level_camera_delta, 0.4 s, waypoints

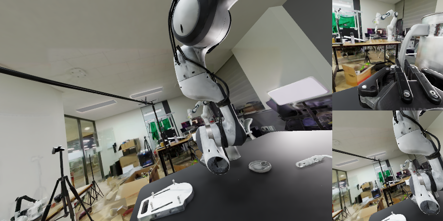R 270 151 678, 39 -5 92, 92 0 -39, 11. Camera 330, 7 -21 97, 95 32 0

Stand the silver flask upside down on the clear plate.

R502481491501499499489
